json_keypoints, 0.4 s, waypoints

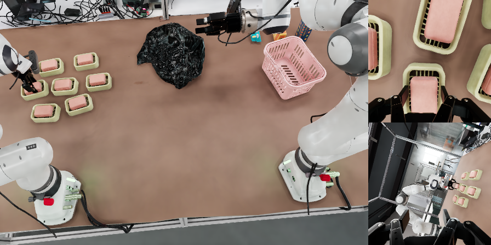R 499 -121 376, -3 100 0, 35 1 -94, 68. L 522 705 43, -1 0 -100, -97 -26 1, 66. Camera -288 -18 1116, 45 -2 -90, -8 -100 -2
{"right": {"points": [502.6, -240.5, 375.3, 483.3, -121.1, 416.8, 514.3, -120.0, 334.2]}, "left": {"points": [523.0, 704.7, 163.3, 480.4, 693.3, 43.6, 563.9, 715.7, 42.9]}}

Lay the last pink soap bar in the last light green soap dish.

{"right": {"points": [502.6, -240.5, 375.2, 483.4, -121.1, 416.5, 514.3, -119.9, 334.5]}, "left": {"points": [523.6, 674.2, 325.4, 481.0, 662.8, 205.7, 564.3, 685.0, 205.0]}}
